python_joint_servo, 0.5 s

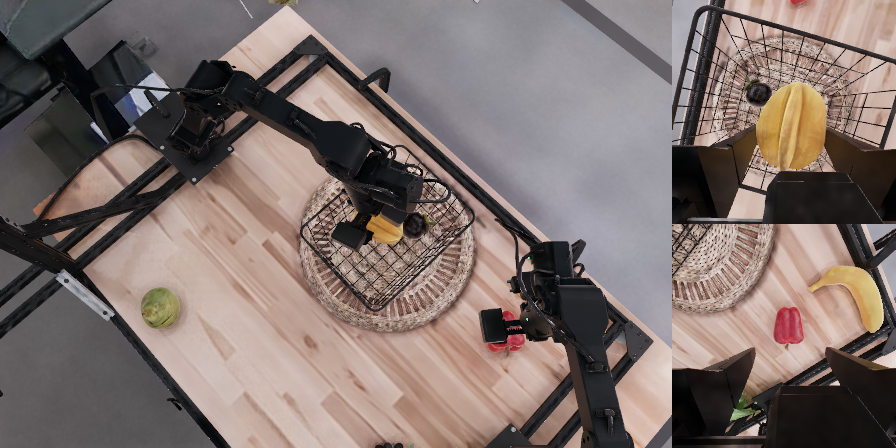R joints -45 85 70 -75 0 -6, 176 -279 146, 0 0 -100, 79 -62 0, 79. L joints 19 111 100 -61 2 4, 131 40 156, 7 -29 -96, -97 -24 0, 69. Camera -141 -138 1179, 20 21 -96, 72 -70 -1
right.servo_j([-0.777, 1.489, 1.230, -1.303, -0.008, -0.111])
right.gripper.move(0.079)
left.servo_j([0.324, 1.940, 1.752, -1.073, 0.028, 0.070])
left.gripper.move(0.069)

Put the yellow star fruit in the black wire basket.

right.gripper.move(0.080)
left.servo_j([0.324, 1.975, 1.472, -0.756, 0.030, 0.079])
left.gripper.move(0.028)
